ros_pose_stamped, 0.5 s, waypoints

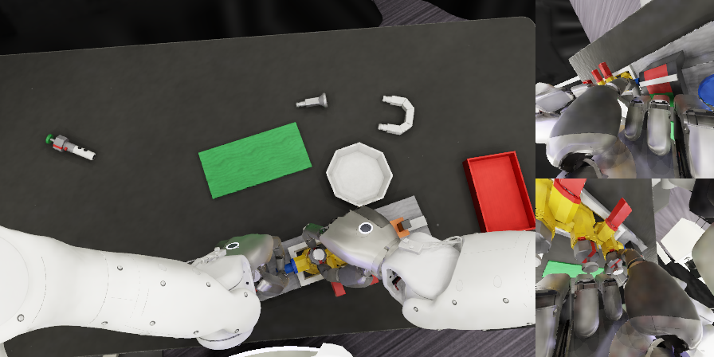R 317 -85 107, -9 33 -94, -97 -24 0, 25, tips -48 -82 198, -46 -115 197, -28 -76 99, -8 -78 92, 10 -84 81. L 302 -28 75, -30 -43 -85, 88 22 -42, 0, tips -36 96 191, -36 101 191, -19 77 101, 2 79 94, 19 86 84. Camera 241 7 956, 25 -2 -97, -10 -100 0
right_pose: {position: {x: 0.3173, y: -0.0849, z: 0.1068}, orientation: {x: -0.776, y: 0.606, z: 0.139, w: 0.106}}
right_gripper: {position: 0.0248}
right_thumb: {thumb_x: -0.0483, thumb_y: -0.0815, thumb_z: 0.1979}
right_index: {index_x: -0.0462, index_y: -0.1146, index_z: 0.1969}
right_middle: {middle_x: -0.0278, middle_y: -0.0762, middle_z: 0.0992}
right_ring: {ring_x: -0.0078, ring_y: -0.0780, ring_z: 0.0924}
right_little: {little_x: 0.0102, little_y: -0.0841, little_z: 0.0813}
left_pose: {position: {x: 0.3017, y: -0.0277, z: 0.0746}, orientation: {x: 0.564, y: 0.780, z: -0.271, w: 0.003}}
left_gripper: {position: 0.0000}
left_thumb: {thumb_x: -0.0357, thumb_y: 0.0960, thumb_z: 0.1906}
left_index: {index_x: -0.0363, index_y: 0.1013, index_z: 0.1914}
left_middle: {middle_x: -0.0186, middle_y: 0.0775, middle_z: 0.1011}
left_ring: {ring_x: 0.0015, ring_y: 0.0794, ring_z: 0.0944}
left_little: {little_x: 0.0195, little_y: 0.0858, little_z: 0.0837}

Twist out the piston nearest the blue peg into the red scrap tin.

right_pose: {position: {x: 0.3170, y: -0.0852, z: 0.1070}, orientation: {x: -0.816, y: 0.550, z: 0.146, w: 0.096}}
right_gripper: {position: 0.0000}
left_pose: {position: {x: 0.3011, y: -0.0273, z: 0.0748}, orientation: {x: 0.560, y: 0.783, z: -0.272, w: 0.003}}
left_thumb: {thumb_x: -0.0358, thumb_y: 0.0958, thumb_z: 0.1908}
left_index: {index_x: -0.0362, index_y: 0.1010, index_z: 0.1912}
